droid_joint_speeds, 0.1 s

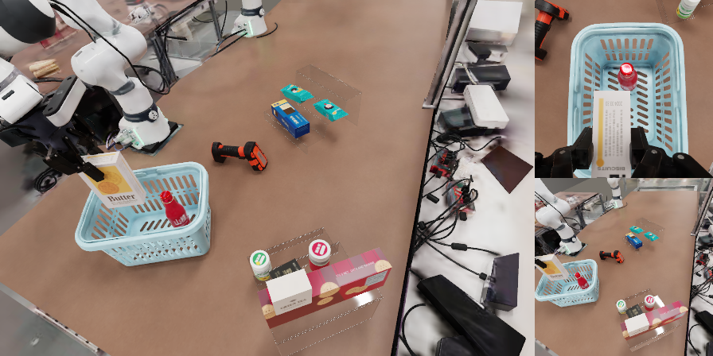R joints -6 -20 -48 -129 0 116 -82, 301 -374 305, 19 14 -97, 51 -86 -3, 33. Camera 887 -608 738, -36 56 -75, 90 41 -12

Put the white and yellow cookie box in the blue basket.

[0.08, 0.25, -0.17, -0.21, 0.24, 0.37, -0.25, 0.47]
